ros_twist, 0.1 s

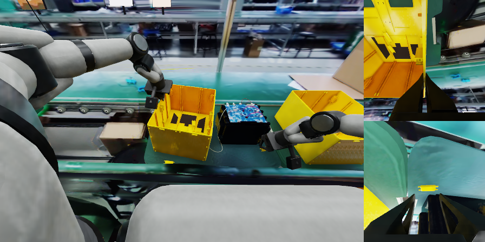R 410 -312 28, 35 7 -93, -22 98 -1, 54. L 571 148 157, 29 -7 -95, 21 98 0, 3. Base. Camera 61 61 537, 70 0 -72, 0 -100 0

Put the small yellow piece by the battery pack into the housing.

right_twist: {linear: {x: 0.004, y: 0.006, z: -0.027}, angular: {x: 0.04, y: 0.02, z: 0.07}}
right_gripper: {position: 0.055}
left_twist: {linear: {x: 0.000, y: 0.000, z: 0.000}, angular: {x: 0.00, y: 0.00, z: 0.00}}
left_gripper: {position: 0.000}
cmd_vel: {linear: {x: 0.000, y: 0.000}, angular: {z: 0.00}}
